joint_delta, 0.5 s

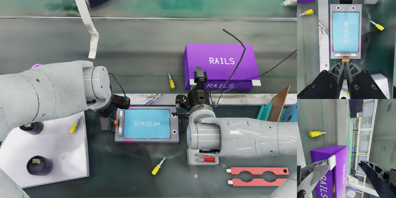R joints 9 -38 -47 -127 50 54 -58, 491 -178 126, 96 0 -29, 29 0 96, 79. L joints 117 82 -105 -118 -94 10 -33, 336 112 123, 0 -14 -99, -100 -1 0, 0. Camera 96 -2 859, 38 0 -92, 1 -100 1

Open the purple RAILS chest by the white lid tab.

R787473461510526467798501
